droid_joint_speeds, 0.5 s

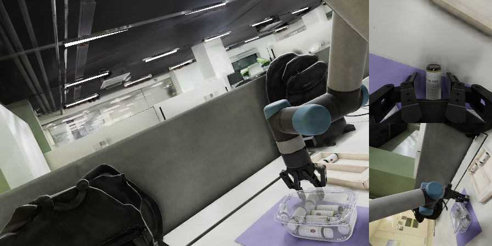R joints -196 -63 123 -150 -90 53, 510 -10 24, 0 0 -100, -94 -35 0, 44. Camera -34 562 435, 89 -45 -7, -44 -81 -40

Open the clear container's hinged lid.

[0.00, -0.01, -0.01, 0.03, 0.00, 0.00, 0.99]
